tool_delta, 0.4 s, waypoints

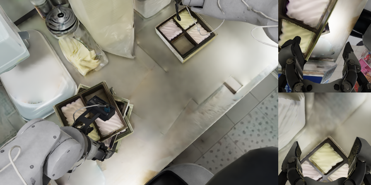R 192 801 621, 4 84 55, 100 1 -8, 100. L -113 693 56, 22 97 10, 83 -13 -54, 79. Camera 881, 0 96 29, 100 0 0

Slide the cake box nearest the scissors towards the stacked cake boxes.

R510509509495501505501 L496501503500499499500
